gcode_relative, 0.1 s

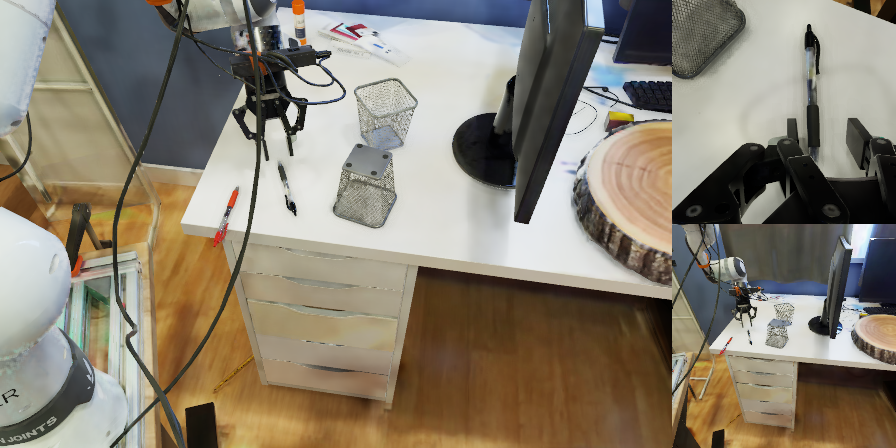R 332 449 47, 1 -58 -81, -100 -3 1, 41. Camera 251 -308 745, 16 62 -77, 97 -25 0

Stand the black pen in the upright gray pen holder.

G91 G1 X0.1 Y-1.9 Z-5.0 A-0.1 B0.0 C-0.2 S41.8
